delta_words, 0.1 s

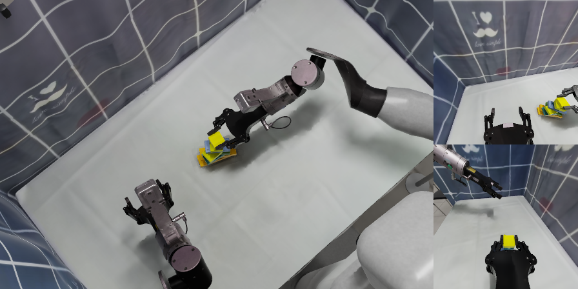R -2 1344 380, -79 43 -45, -50 -1 87, 32. L -165 1307 240, -44 57 69, 85 3 52, 71. Camera 1477, 0 97 26, 100 0 0

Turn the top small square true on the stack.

R right 2 near 4 cw 7 close 1
